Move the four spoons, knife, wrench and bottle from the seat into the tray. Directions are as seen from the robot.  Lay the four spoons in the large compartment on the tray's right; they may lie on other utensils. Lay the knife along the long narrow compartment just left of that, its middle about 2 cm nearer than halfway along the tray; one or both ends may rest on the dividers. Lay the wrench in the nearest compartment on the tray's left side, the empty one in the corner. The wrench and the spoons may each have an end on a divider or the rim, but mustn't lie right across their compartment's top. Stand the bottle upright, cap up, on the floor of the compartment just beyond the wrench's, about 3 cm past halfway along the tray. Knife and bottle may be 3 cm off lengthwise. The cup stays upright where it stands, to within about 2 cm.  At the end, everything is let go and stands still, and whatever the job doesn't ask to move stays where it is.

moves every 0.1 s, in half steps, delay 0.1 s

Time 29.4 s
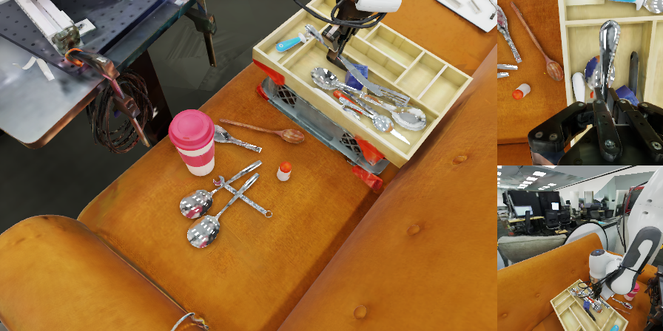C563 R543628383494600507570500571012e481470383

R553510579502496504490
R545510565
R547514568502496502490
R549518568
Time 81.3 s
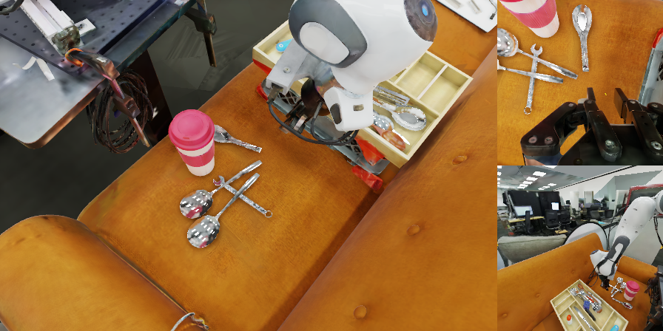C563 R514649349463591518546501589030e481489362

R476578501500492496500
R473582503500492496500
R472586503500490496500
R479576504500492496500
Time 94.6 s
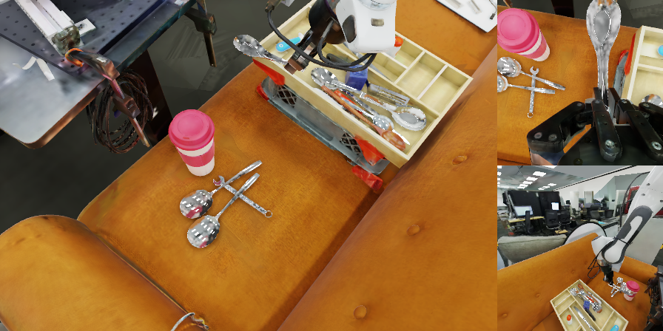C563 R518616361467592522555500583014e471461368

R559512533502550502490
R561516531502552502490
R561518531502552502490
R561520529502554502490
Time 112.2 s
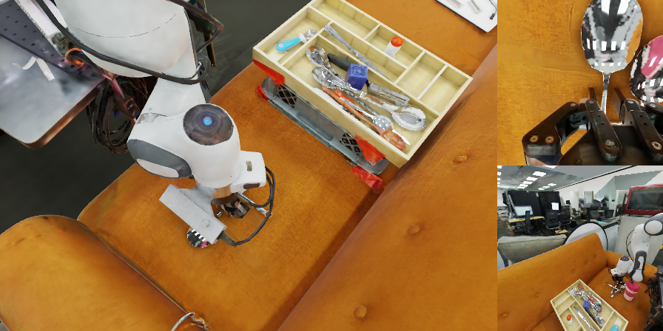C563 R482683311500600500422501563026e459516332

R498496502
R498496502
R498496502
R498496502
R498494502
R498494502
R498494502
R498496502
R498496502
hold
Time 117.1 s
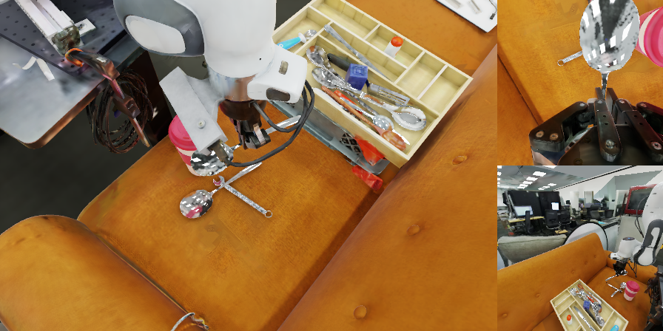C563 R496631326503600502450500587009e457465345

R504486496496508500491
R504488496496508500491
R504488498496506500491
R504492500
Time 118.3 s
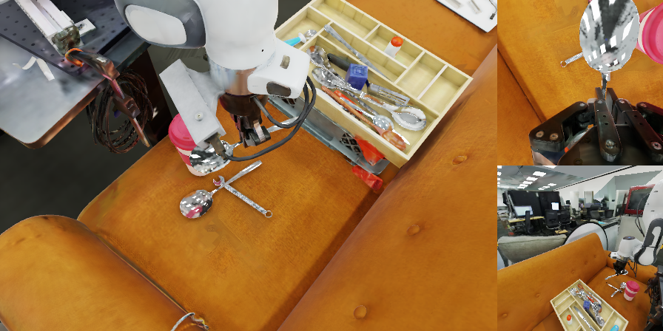C563 R496629326503600499453502588009e458464347

hold
hold
R500504500
R500504500
R500504500
R500504500
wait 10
R518502516500514500491
R536502534502530500491
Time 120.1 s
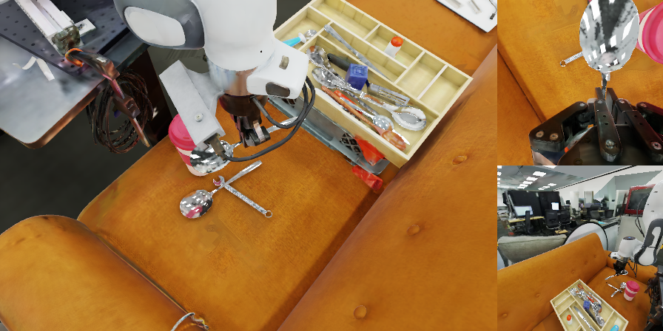C563 R496629326504600500453502588009e459464348

R552504552502544502491
R563506564500552502491
R567506570500556504491
R565506570499558506491
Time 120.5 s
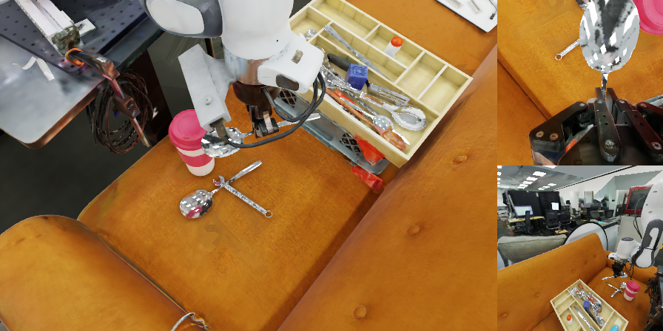C563 R504629334505600500473501596009e463464352

R561506563499558506491
R558506559499558506491
R554508558501558508491
R554508558501560508491
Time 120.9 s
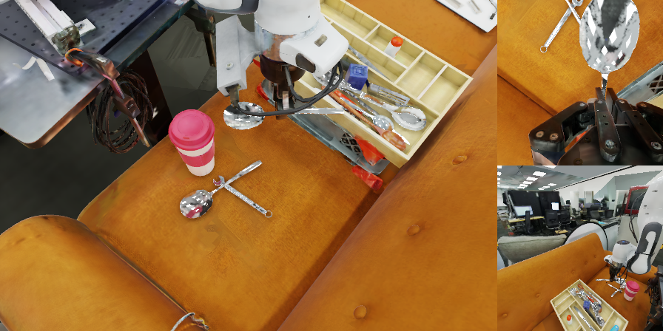C563 R514630344505600500500500600009e470465361

R554508560501560510491
R555508565501560510491
R557508565501558510491
R555508563501558508491
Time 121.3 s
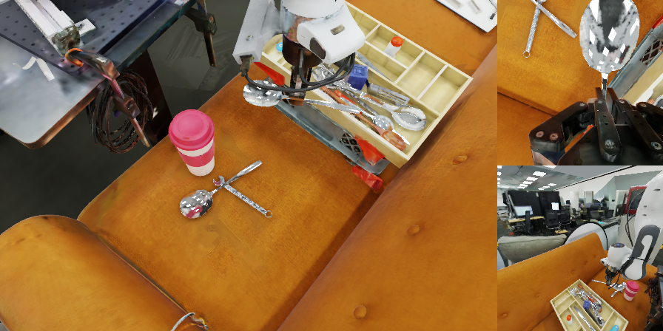C563 R523630354504600500528499596009e475467370

R556508561499558508491
R554508558499560508491
R554510558499560510491
R554512560501558510491
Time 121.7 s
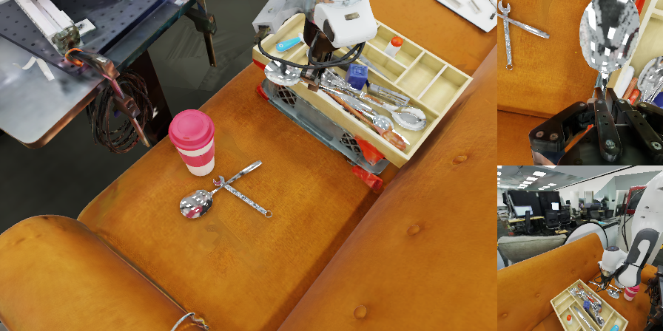C563 R532631363503600500553498585009e479469378

R552524556501548508491
R550536554499538508491
R541550545499524508491
R532558536499516508491
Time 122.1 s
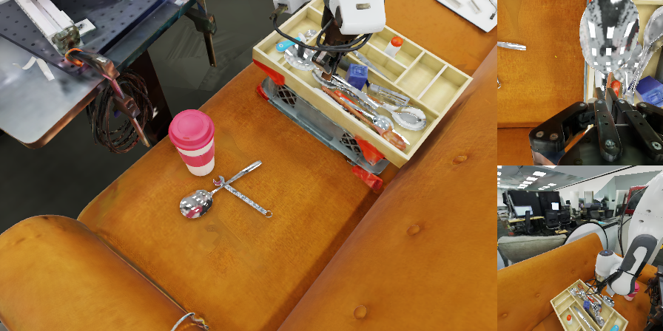C563 R540634372502600501567498574009e483473385

R525554527499512508491
R514550516499510506491
R509544509499508506491
R505536507497506506491
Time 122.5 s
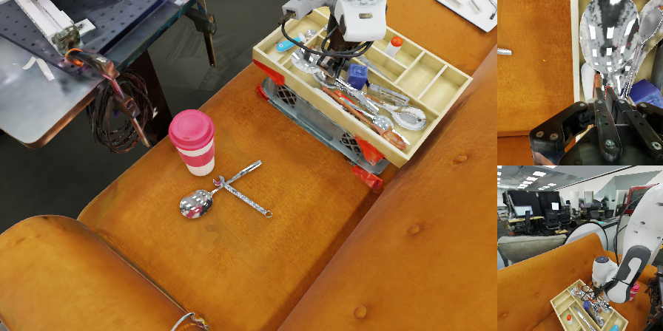C563 R543641374502600501568498573009e486480387

R505530507497506506491
R503522506497506506491
R503520506497506506491
R501520506498506504491
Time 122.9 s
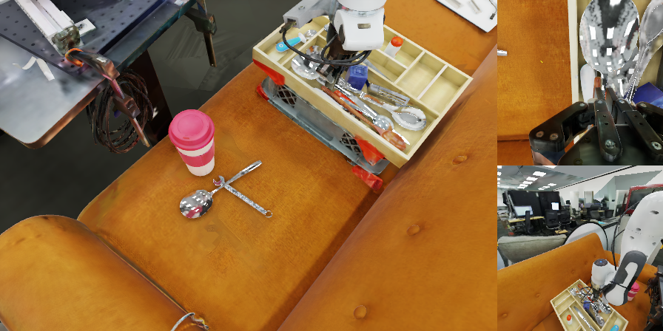C563 R544645375501600501568498573009e487484387

R499520506498506504491
R499520506498506504491
R499514506498506504491
R501508506498506504491
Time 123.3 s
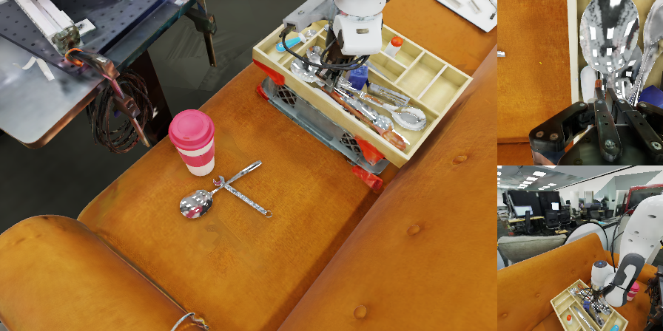C563 R543648375501600501568499573009e488486387

R501504506498506504491
R501502506498506504491
R501502506498506504491
R499502506498506504491
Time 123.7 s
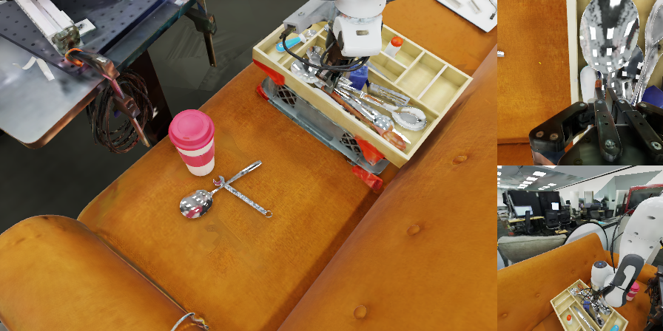C563 R544648375501600501569499573009e488486388

R499502506498506504491
R497502506
R498502504
hold
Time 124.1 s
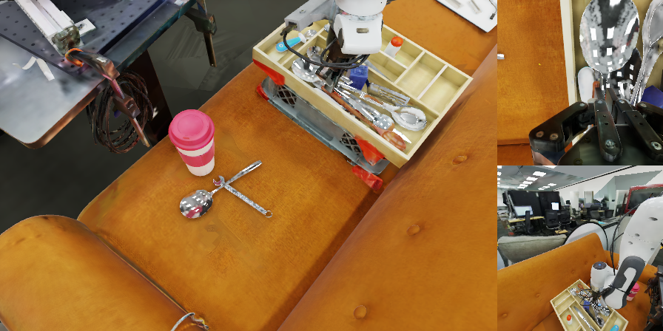C563 R544648376500600500570500571009e489487389

hold
R498500496
hold
hold
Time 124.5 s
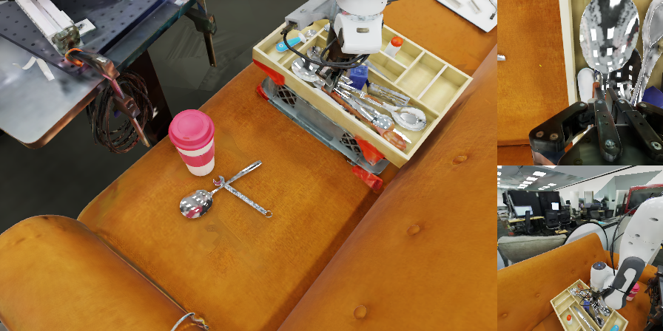C563 R544648375499600500571501571009e489487390

hold
hold
R500500500502500500514
R500500500502500500511
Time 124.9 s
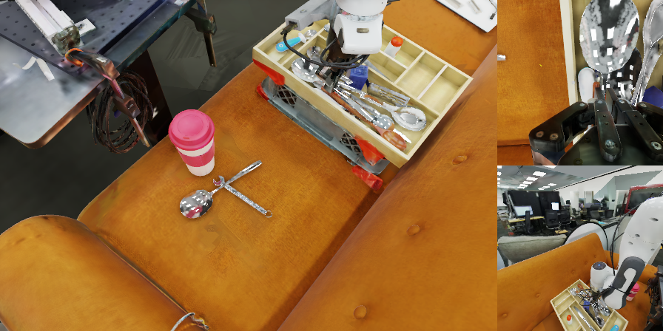C563 R544648375499600500571501571009e489487390

R500500500502500500511
hold
hold
R500500504
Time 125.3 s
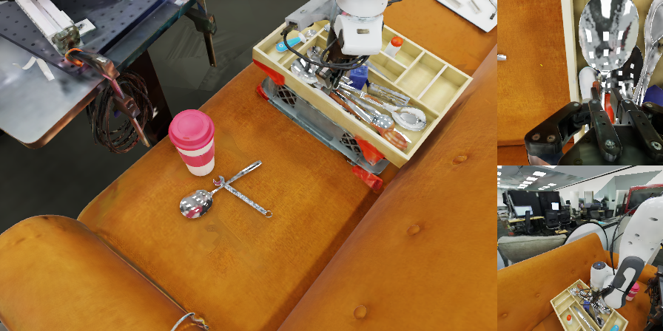C563 R543648375499600500571501570020e489487389

R500500504
hold
hold
hold
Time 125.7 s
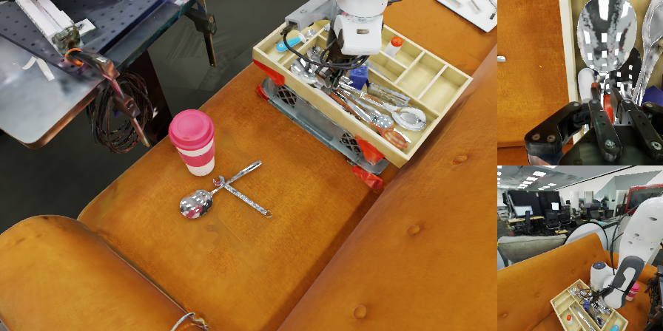C563 R543648375499600501571500570020e488486389

hold
R498470498
R498440498
R483414486496514500500
R464394476492530501500
R438398465488546503507
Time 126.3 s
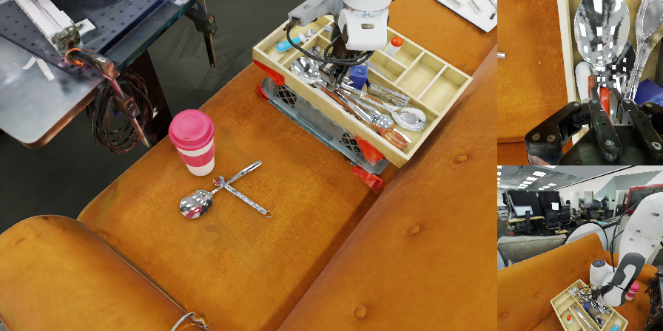C563 R545642374500600500574500567020e487482390

R420406459485552504507
R408430457485556504500
R401450453486556502500
R421466465488542501500
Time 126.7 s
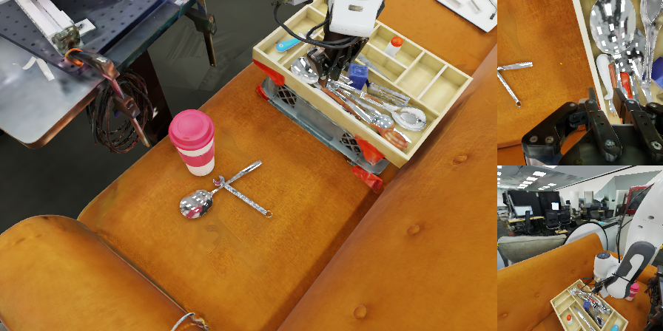C563 R535633366497600495588505547027e484473392

R426476459486542498500
R427480453484546498500
R442480463484538496500
R440488461484540496500
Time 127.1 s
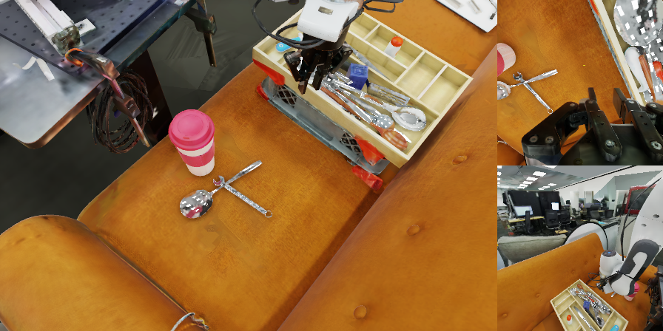C563 R525633360494599492595508529027e483471393

R438494457482546496500
R435510452480552496500
R434524446478554498500
R437544449478556498500
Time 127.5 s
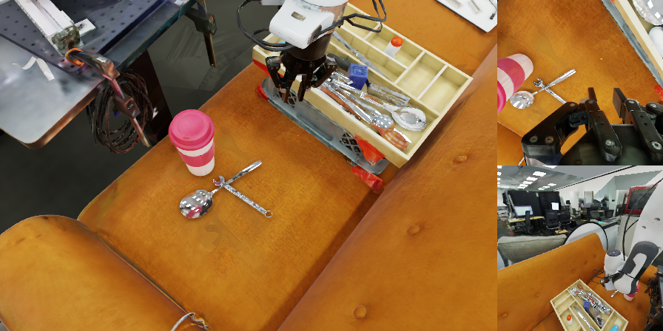C563 R516635354491599489599510506027e484473394

R443560449476556497500
R462546459480540496500
R472554459480538496500
R477558457480542496500
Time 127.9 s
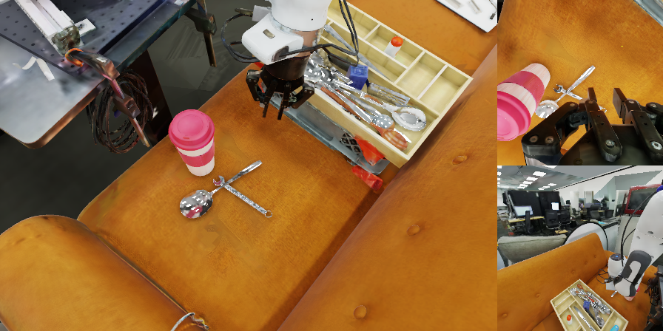C563 R507643350486598486598511482027e487479394

R486548462482536496500
R483556458480538496500
R477564453478542496500
R482550460480534496500
